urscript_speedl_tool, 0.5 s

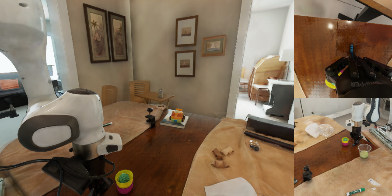R -164 421 353, 0 100 0, -89 0 46, 7. Camera 435, 0 27 96, 100 1 0

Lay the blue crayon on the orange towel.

speedl(in_tool([-0.021, 0.007, -0.076, 0.00, 0.00, 0.01]), a=5)
rq_move(254)
